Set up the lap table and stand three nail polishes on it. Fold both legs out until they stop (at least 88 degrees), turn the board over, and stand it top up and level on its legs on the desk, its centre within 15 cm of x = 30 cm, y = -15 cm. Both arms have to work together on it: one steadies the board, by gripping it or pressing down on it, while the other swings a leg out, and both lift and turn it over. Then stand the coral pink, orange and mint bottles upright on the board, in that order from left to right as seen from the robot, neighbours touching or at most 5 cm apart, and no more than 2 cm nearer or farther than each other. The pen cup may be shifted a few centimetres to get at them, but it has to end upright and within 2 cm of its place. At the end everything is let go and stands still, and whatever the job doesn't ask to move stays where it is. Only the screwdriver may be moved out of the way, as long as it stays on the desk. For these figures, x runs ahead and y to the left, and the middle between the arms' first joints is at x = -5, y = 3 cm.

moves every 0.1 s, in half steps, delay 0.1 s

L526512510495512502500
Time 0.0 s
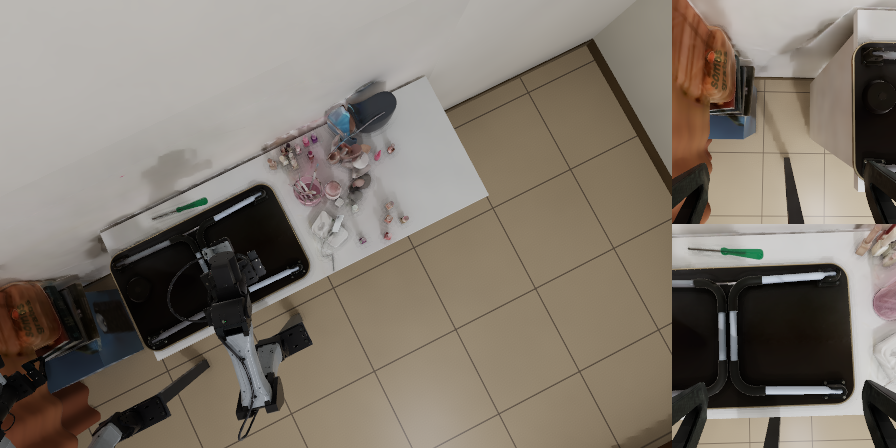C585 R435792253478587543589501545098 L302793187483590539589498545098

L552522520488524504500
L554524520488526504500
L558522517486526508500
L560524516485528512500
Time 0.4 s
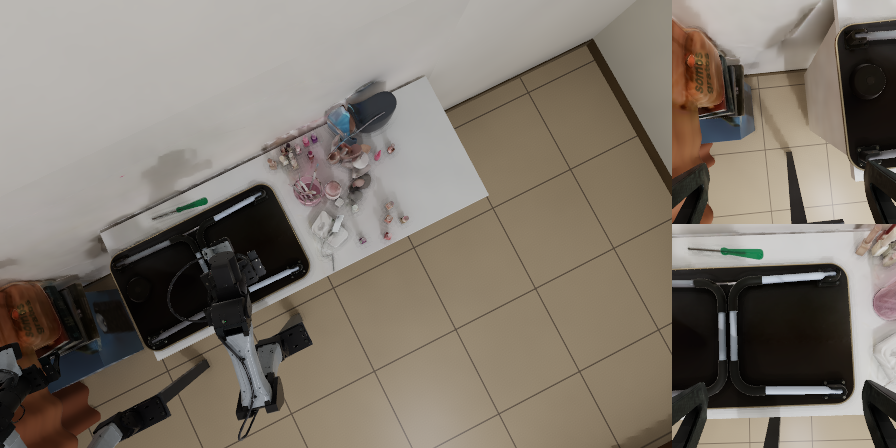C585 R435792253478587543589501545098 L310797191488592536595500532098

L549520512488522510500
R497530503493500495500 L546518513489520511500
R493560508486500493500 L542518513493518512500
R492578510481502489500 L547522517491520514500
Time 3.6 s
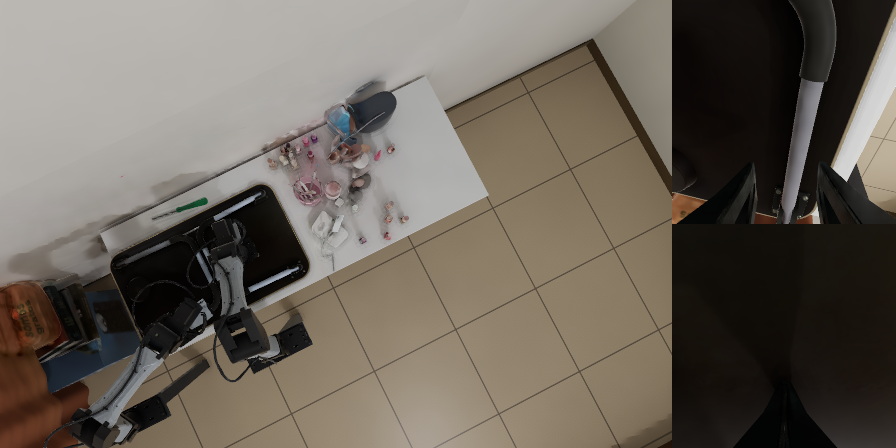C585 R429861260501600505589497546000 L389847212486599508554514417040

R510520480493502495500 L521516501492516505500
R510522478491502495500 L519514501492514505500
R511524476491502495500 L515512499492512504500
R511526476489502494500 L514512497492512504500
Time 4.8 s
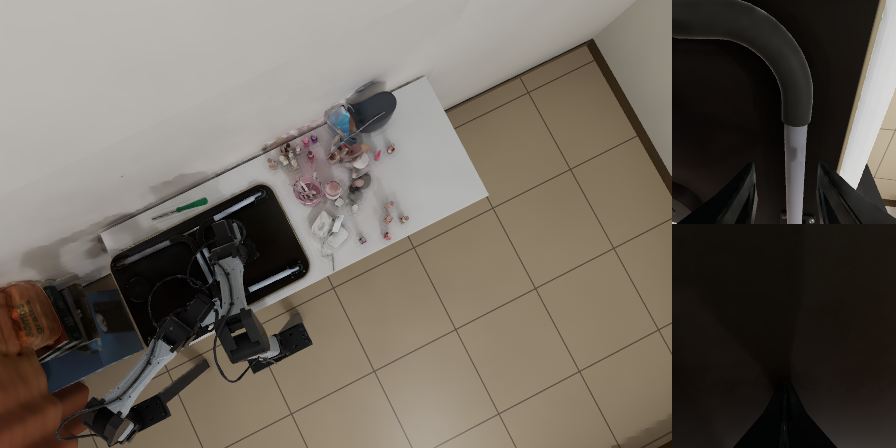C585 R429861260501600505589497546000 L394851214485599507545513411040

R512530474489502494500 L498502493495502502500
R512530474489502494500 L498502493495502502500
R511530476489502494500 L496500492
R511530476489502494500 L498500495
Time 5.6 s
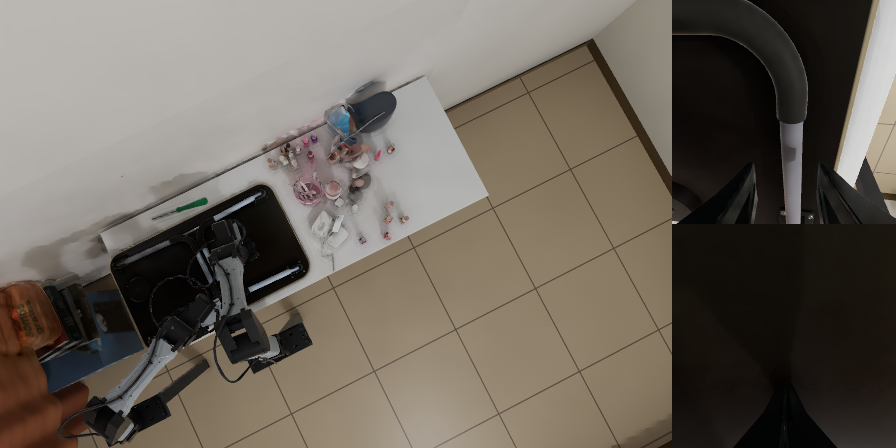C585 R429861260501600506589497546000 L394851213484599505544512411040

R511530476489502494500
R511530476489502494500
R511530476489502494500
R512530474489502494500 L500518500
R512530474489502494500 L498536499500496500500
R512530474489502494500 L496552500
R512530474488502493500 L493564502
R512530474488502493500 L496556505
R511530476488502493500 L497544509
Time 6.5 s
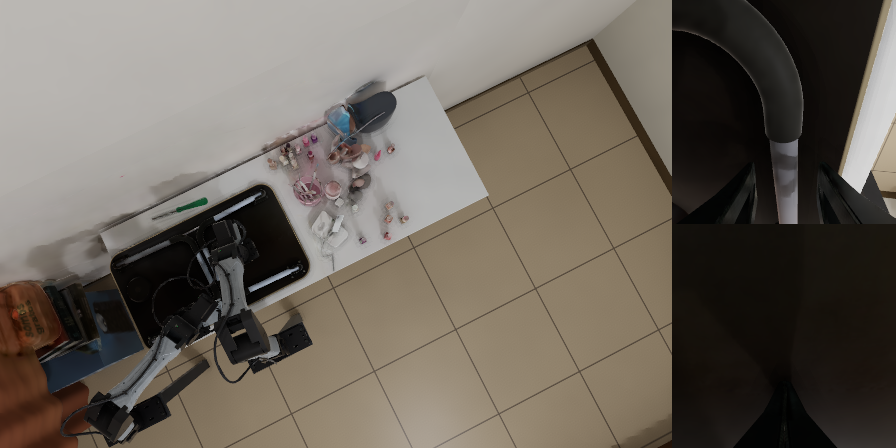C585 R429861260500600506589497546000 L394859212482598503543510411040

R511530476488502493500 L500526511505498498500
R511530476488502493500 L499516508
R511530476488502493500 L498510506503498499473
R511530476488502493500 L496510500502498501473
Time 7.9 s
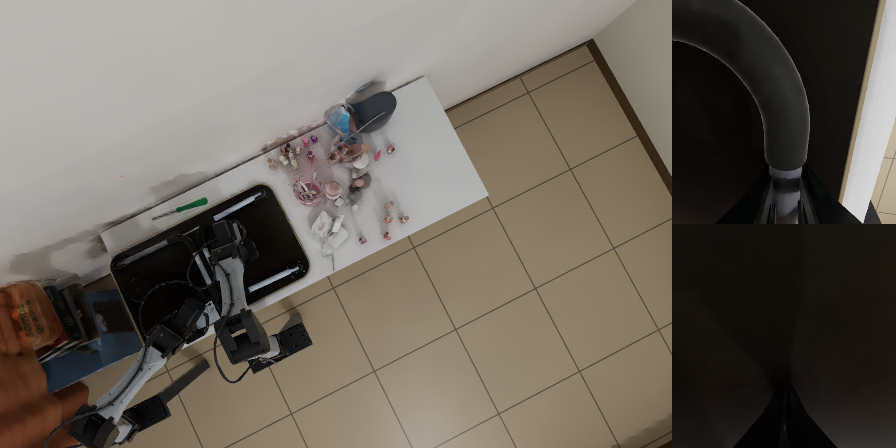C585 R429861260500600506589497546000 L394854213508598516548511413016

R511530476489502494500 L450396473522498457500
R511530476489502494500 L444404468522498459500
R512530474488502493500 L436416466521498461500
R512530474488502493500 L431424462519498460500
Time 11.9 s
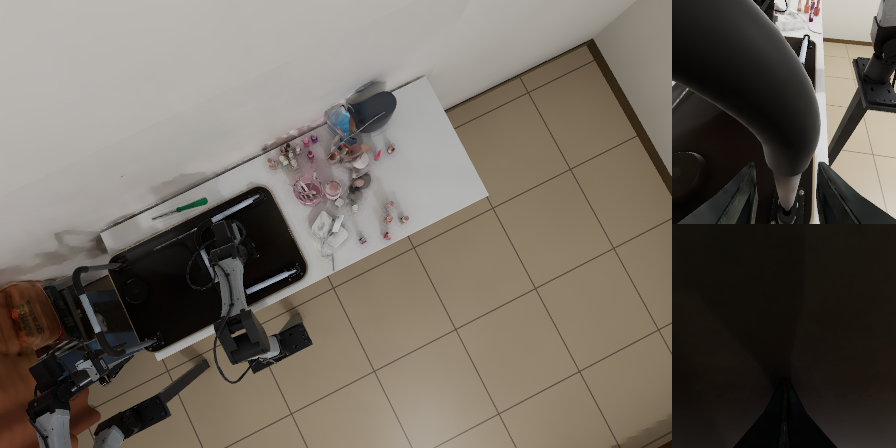C585 R429861261499600507589498546000 L354823193574545550557498418039

R518530475488502491500 L455466466484498526500
R516530474488502491500 L459494472471496521500
R516530474488502491500 L461514479460490517500
R516530474488502491500 L463534495453484510500
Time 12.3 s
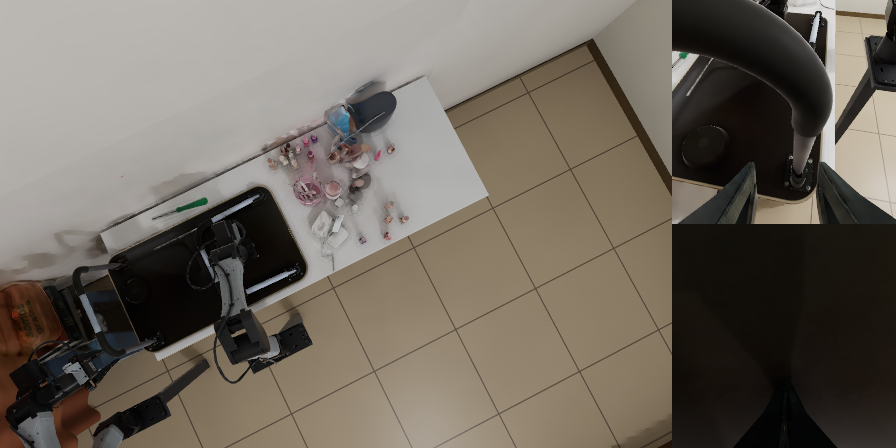C585 R429861261499600507589498546000 L346820192566558547559497420039

R516530474488502491500 L462538505454476509500
R516530474488502491500 L463540514455472507500
R516530474488502491500 L461540524457468507500
R516530474488502491500 L465542530459468508492
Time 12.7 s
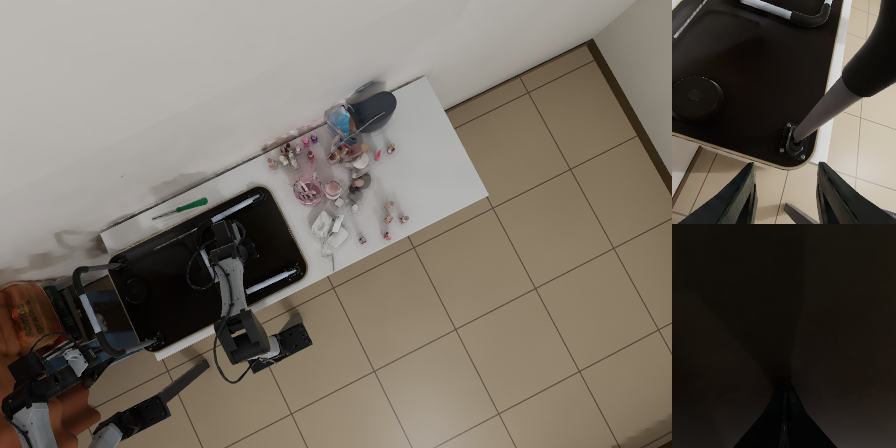C585 R429861261499600507589498546000 L341828193560571537568479429039

R516530474488502491500 L465542532457464507492
R518530475488502491500 L471540532457464505483
R516530474488502491500 L473536533459464506487
R516530474488502491500 L483534534459464506482
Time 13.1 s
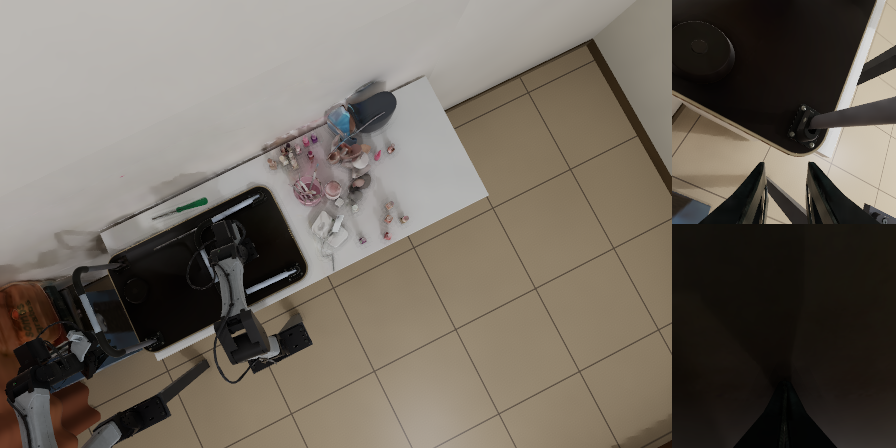C585 R429861261499600507589498546000 L338837196555579527577465446020

R516530474488502491500 L489530534459466508489
R516500474488502491514 L500524540461470507486
R516470474488502491511 L504520546465472508491
R515468476488502491509 L502510535476478506500
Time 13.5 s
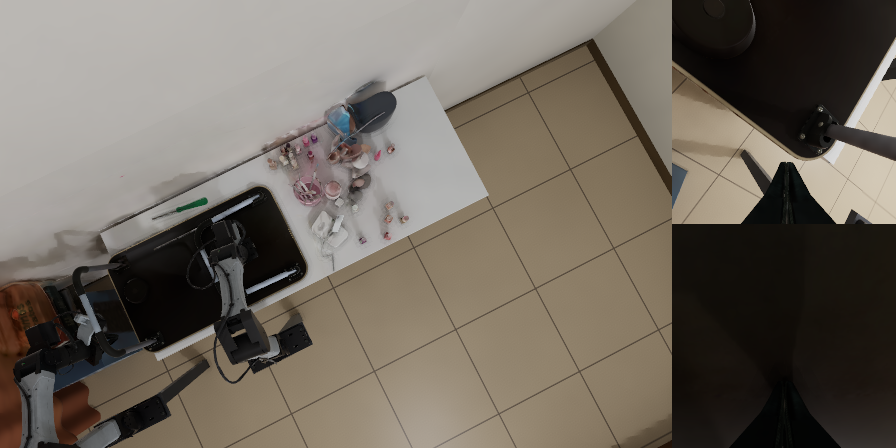C585 R430861260501600506588496546012 L339843201550585514583457464000

R497448473497500497510 L505510538478480507500
R480432473508500501510 L510512542478480509500
R461438468518500503510 L517530553473482509500
R451454467526500505505 L523546553472484507500
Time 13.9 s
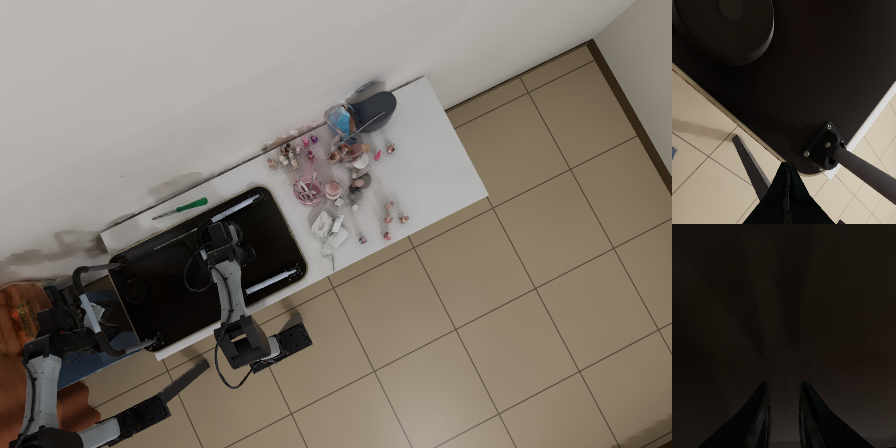C585 R426854258500599510588495548022 L341847207547588506586456475000

R450480462526502503506 L511562538478484507500
R453496465526504503500 L501572526487486506500
R450494479532506506505 L494552517496488505500
R447488489538506508500 L494538511500492504500
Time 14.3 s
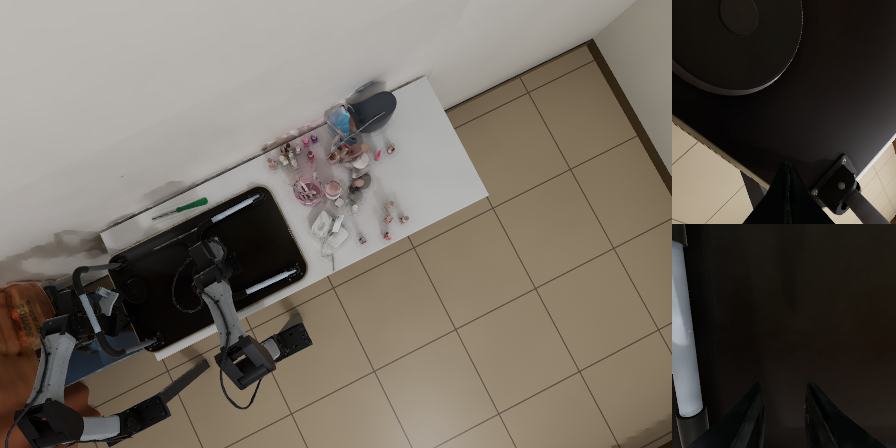C585 R417852251497598522586491551029 L343859211545589498588455485000

R467486498530508507500 L497518509503496503500
R470486501528510506500 L497512507
R473488503525510507500 L499512504
R474490497526508505500 L500516500
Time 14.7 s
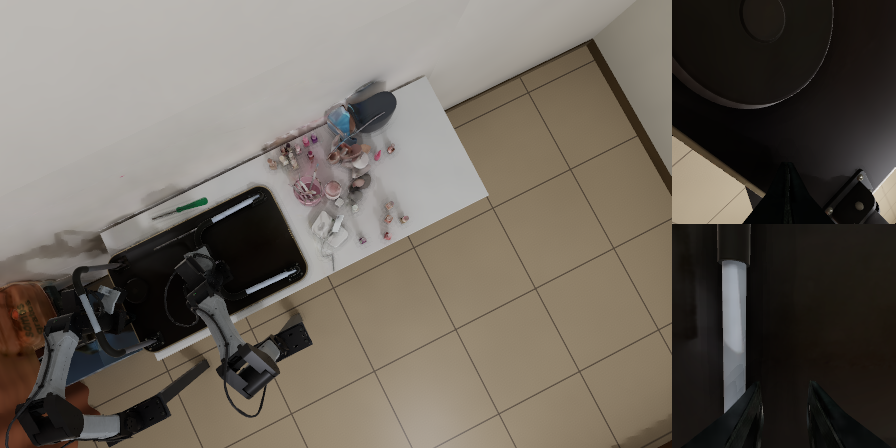C585 R410852249494594534586487550030 L343861212545590500589456485000

R480490497519506505500 L501514498
R484486503519508505508 L500512500
R488486504518508504508 L499510502
R489488500516506502500 L497512501
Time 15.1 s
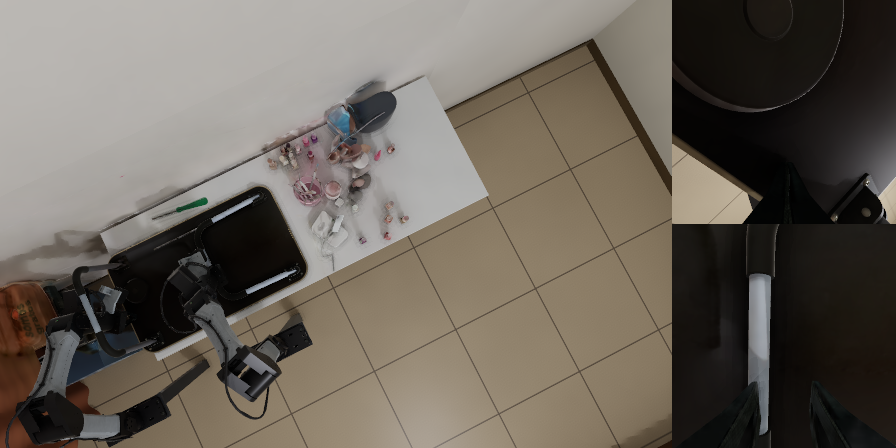C585 R406852248492591541586485549037 L343862212545589500588456485000

R488490498516504504500 L497514501
R489490500516506504500 L497516501
R490490498516506504500 L497520501
R491488501514506503500 L497520501
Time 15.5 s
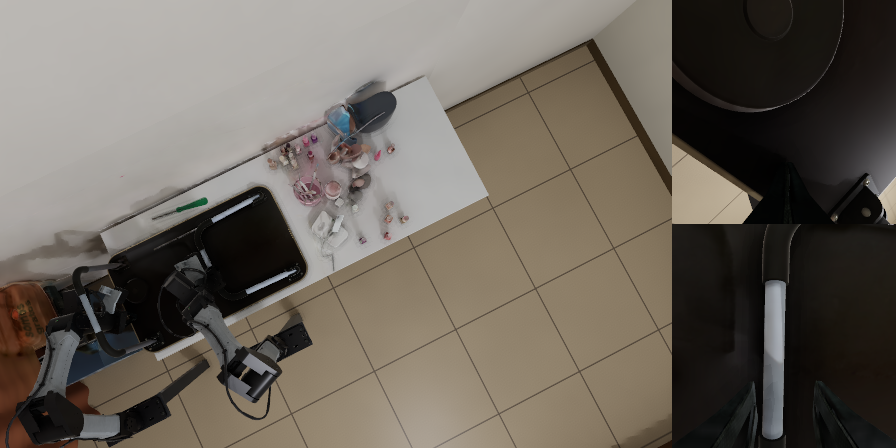C585 R403852247491588546586484549038 L343862212545589500588456485000

R497488503512506502500 L498520499
R502488505508506501500 L498520499
R507490505506506500500 L498520499
R507492503506504500500 L498520499
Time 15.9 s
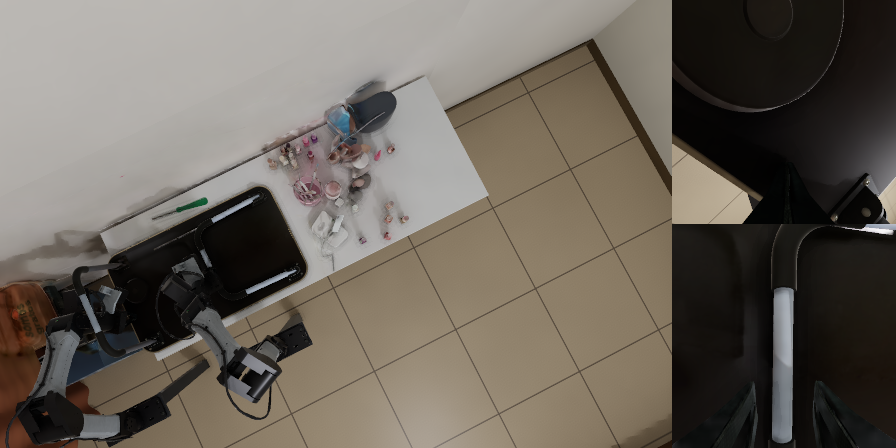C585 R402852247490587548586483548038 L343862212545589500588456485000

R506492502506504500500 L498520499
R506492502504504500500 L498520499
R504492501 L498520499
R504494501 L498520499
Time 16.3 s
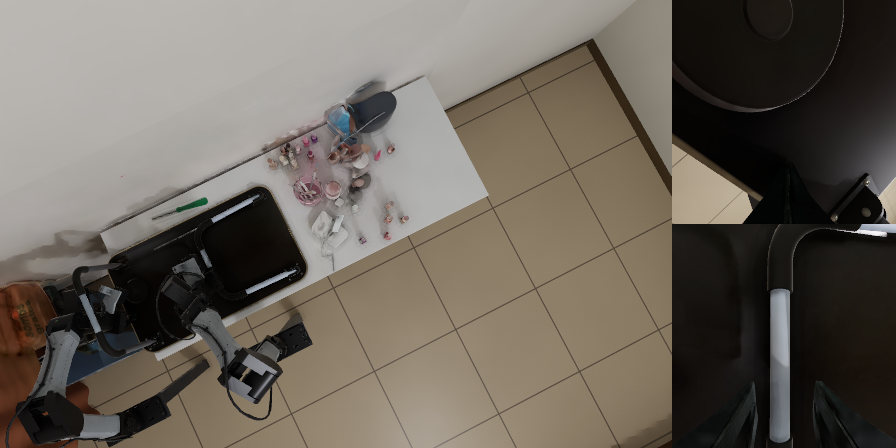C585 R403851247491586550587482546038 L343862212545589500588456485000

R502496501 L498520499
L498520499
L498520499
L498520499
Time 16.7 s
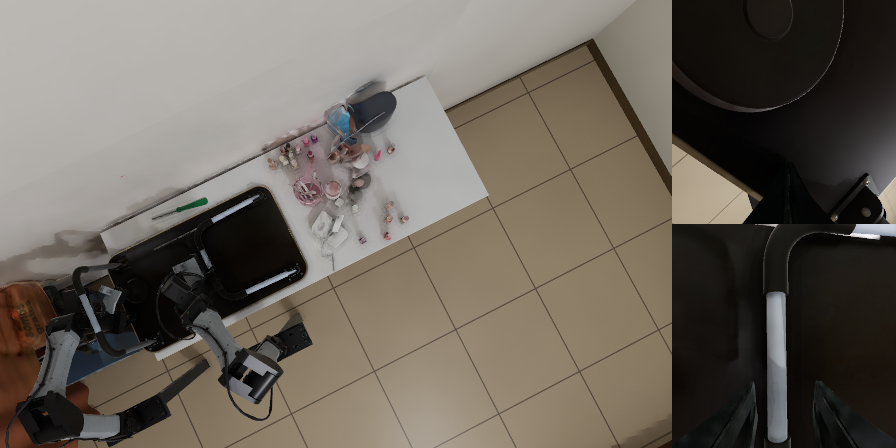C585 R403851247491586551587482546038 L343862212545589500588456485000

L498520499
L498520499
L498520499
L498520499
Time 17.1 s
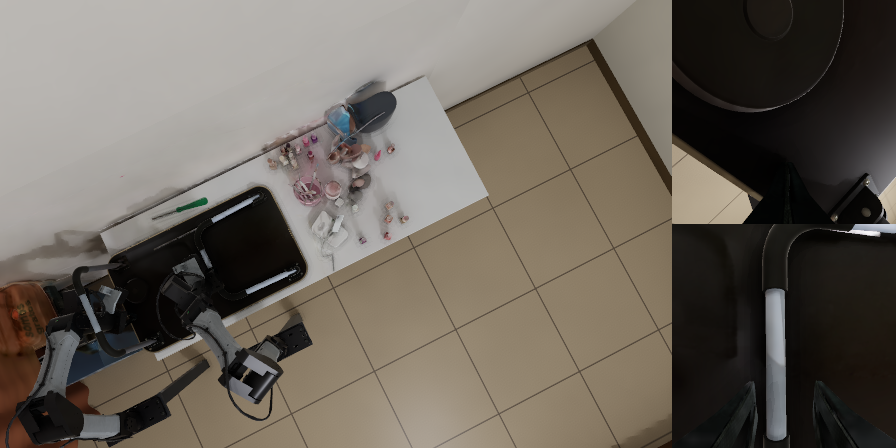C585 R403851247492586550587482546038 L343862212545589500588456485000

L498520499
R496516505 L498520499
R494534511 L498520499
R494550515 L498520499
R498568516 L498520499
R500564513 L498520499
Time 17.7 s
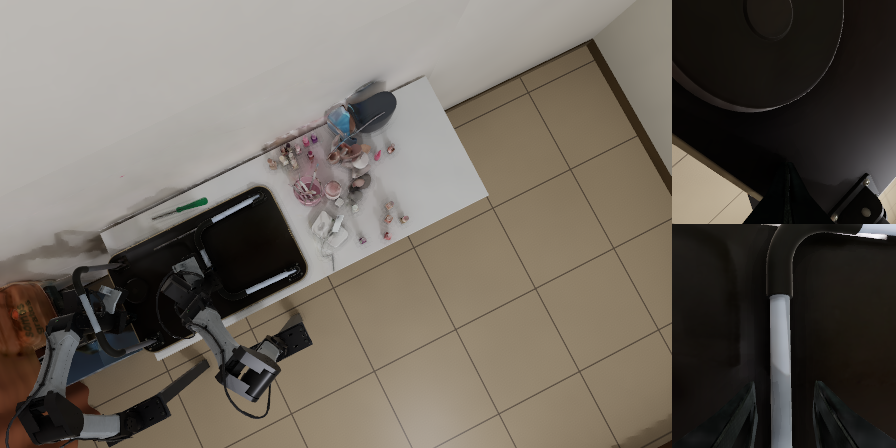C585 R402855248491586551587482546038 L343862212545589500588456485000

R499552515 L498520499
R498532512 L498520499
R500524506 L498520499
R502520501499498502473 L498520499
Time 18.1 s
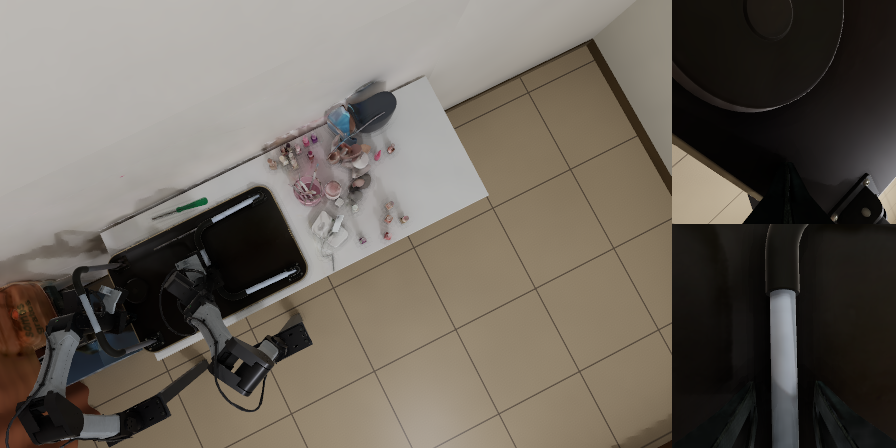C585 R401859250491585552588482545038 L343862212545589500588456485000

R505520498498498499473 L498520499
R506522496496498499485 L498520499
R504522495 L498520499
R504522495 L498520499
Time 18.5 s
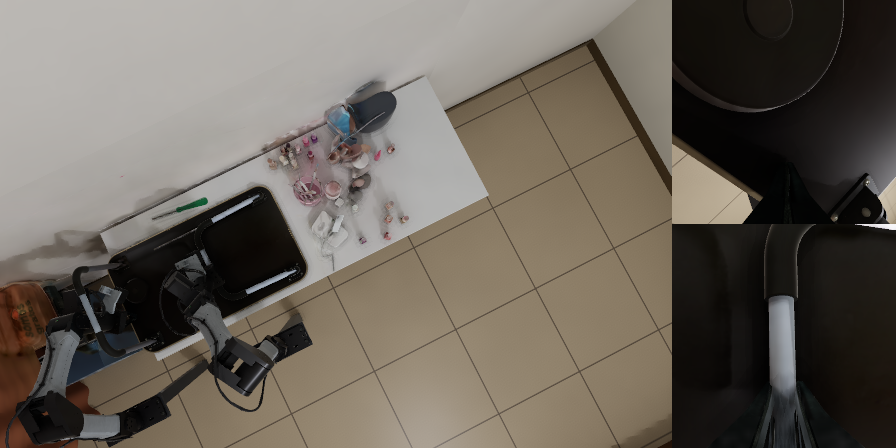C585 R401859250491585553587481545015 L343862212545589500588456485000

R504520495 L498520499
R506492496489500511506 L498520499
R506464496485500522500 L498520499
R511434498480498531500 L498520499
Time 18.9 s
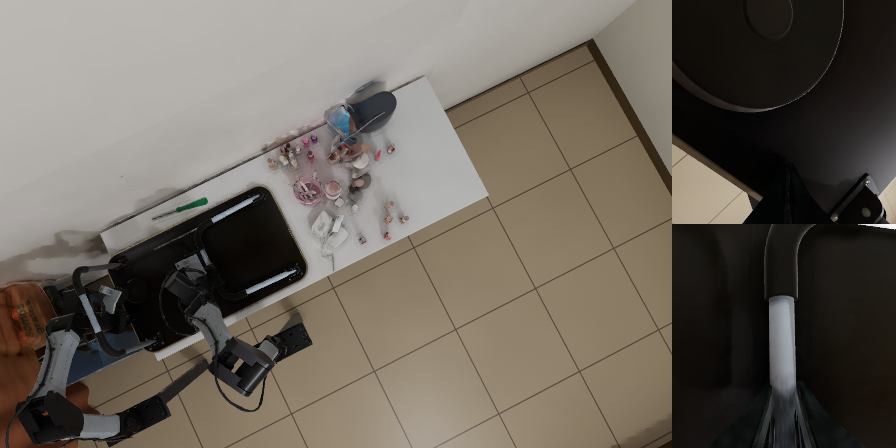C585 R401859250487586550588487545015 L343862212545589500588456485000

R513406499481498534500 L498520499
R524390505482498532500 L498520499
R531384509483498528500 L498520499
R543382516485498524500 L498520499
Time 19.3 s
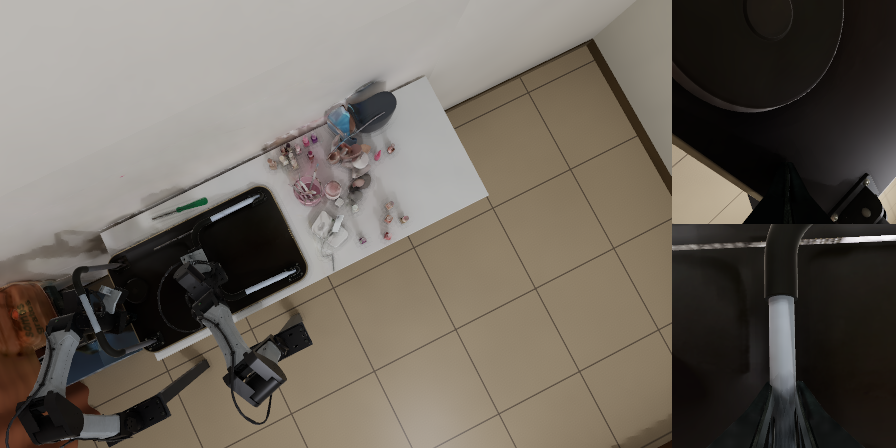C585 R403845251469586540588510546015 L343862212545589500588456485000

R554380522488500521500 L498520499
R566382529494500515500 L498520499
R575386534498500510500 L496520499
R585394540 L496520499
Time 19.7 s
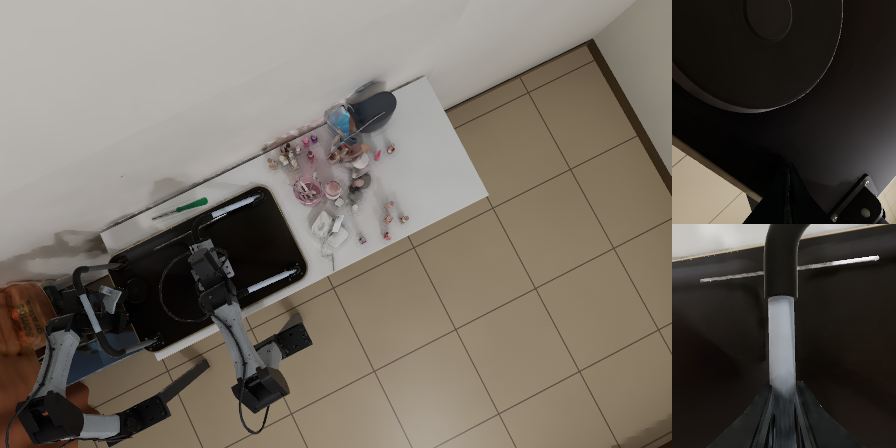C585 R409828254456585531585528544015 L343862212546589500588455485000

R594402546508500495500 L497520497
R601416548511500487500 L497520497
R606432552509500482500 L495520496
R605450552510500480500 L495520496
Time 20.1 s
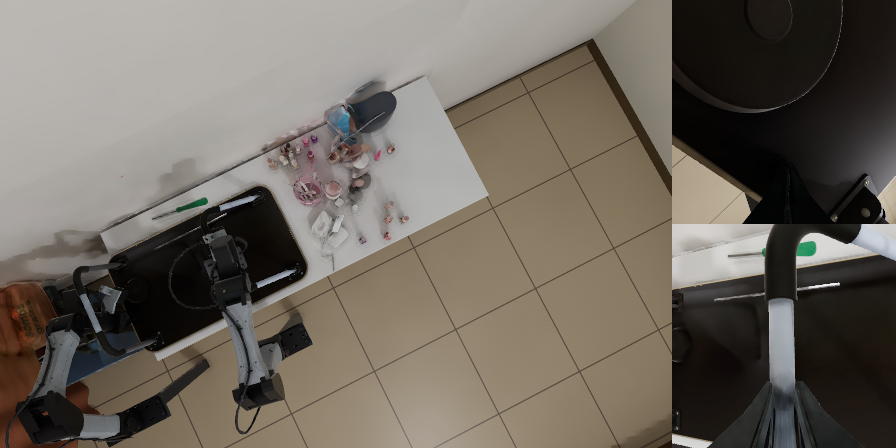C585 R421813261453582532585531544015 L343862212546589501588455485000

R606462552511500476500 L495520496
R594476546511500476500 L495520496496500505500
R598486547510500474500 L493520495496500505500
R603492551511500470500 L495520496496500505500
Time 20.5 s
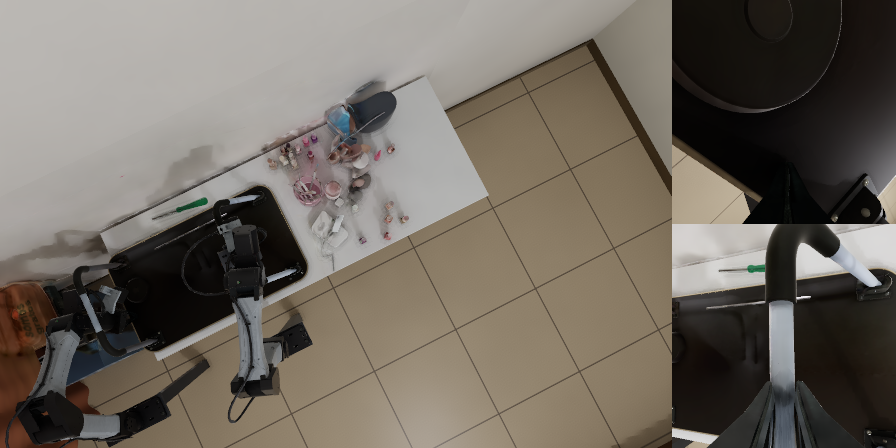C585 R432806266454582535585529544015 L343862212546589501588454485000

R596498546509500469500 L495520496496500505500
R598506547510500467500 L493520495496500505500
R594514546508500467500 L493520495496500505500
R592518545508500467500 L495520496496500505500
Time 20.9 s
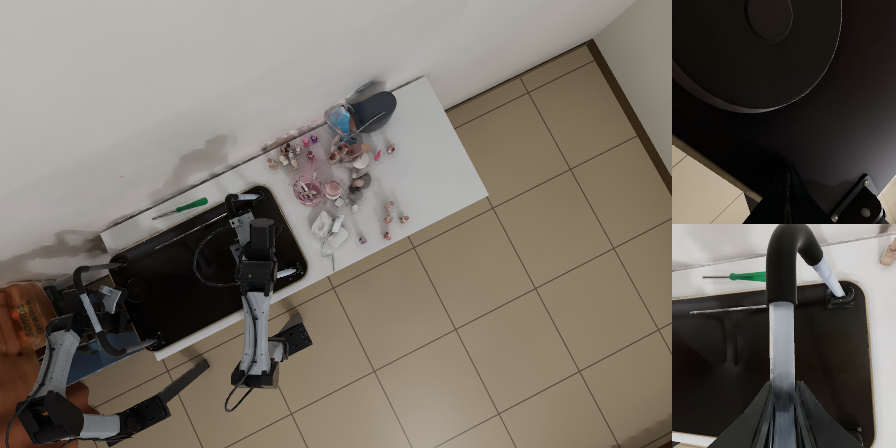C585 R441802271458582539586523545015 L343862212546589501588454485000

R578522537505500470500 L495520496496500505500
R569526532502498471500 L495520496496500505500
R565530531502500471500 L493520495496500505500
R565530531502500471500 L493520495496500505500
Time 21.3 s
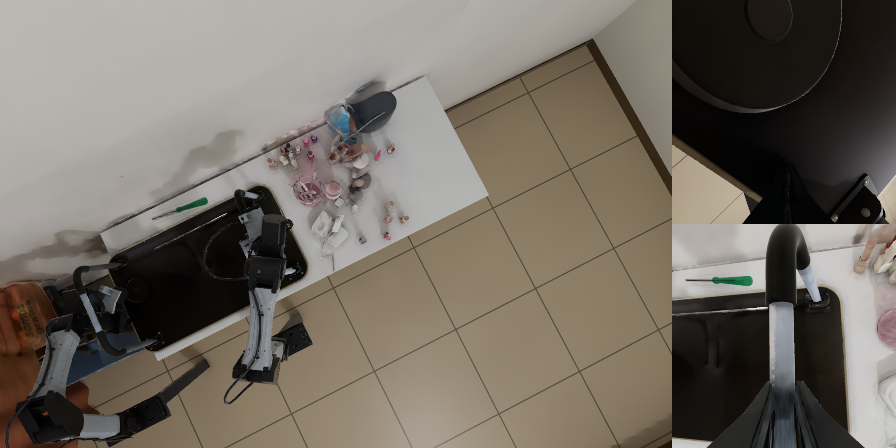C585 R447801274461582541587518545015 L343862212546589501588454485000

R564532530502500471500 L495520496496500505500
R562532529500500470500 L495520496496500505500
R558532528500500472500 L493520495496500505500
R554534527499500474500 L493520495496500505500
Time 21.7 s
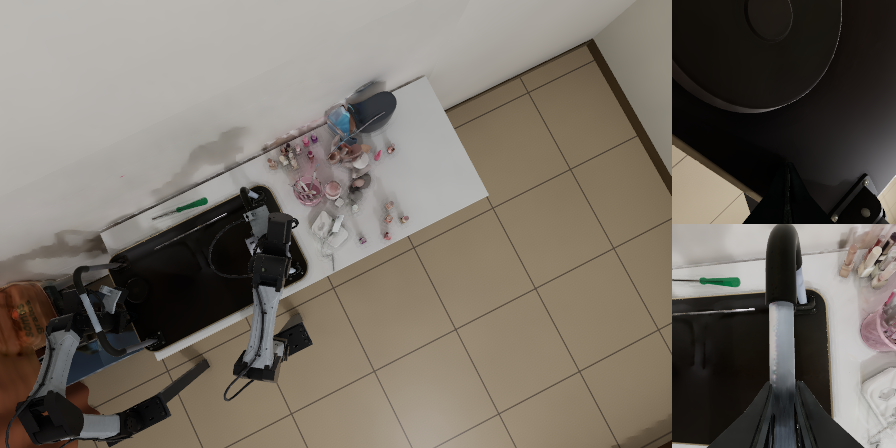C585 R451801276464583543588514546015 L343862212546589501588454485000

R553534524499500474500 L495520496496500505500
R549534523498500476500 L495520496496500505500
R545534521498500478500 L495520496496500505500
R540534519495500479500 L493520495496500505500
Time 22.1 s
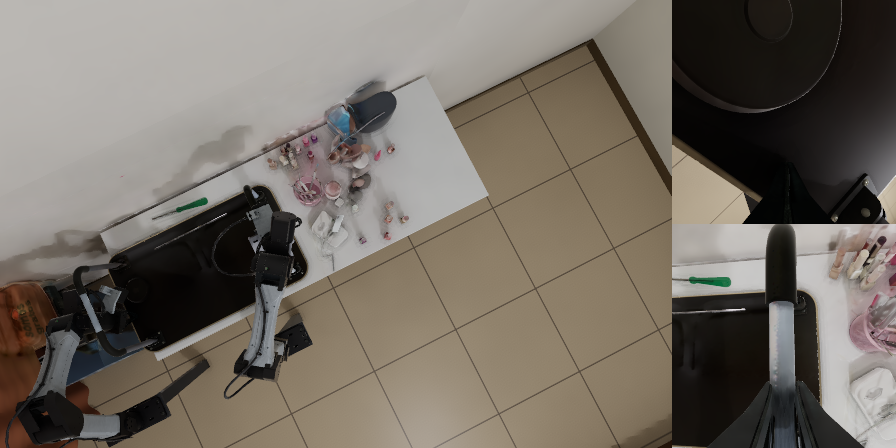C585 R454801278466583545588511546015 L343862212546589501588454485000

R537534516495500479500 L495520496496500505500
R533532514494500481500 L495520496496500505500
R531532514494500483500 L493520495496500505500
R529532513494500483500 L493520495496500505500
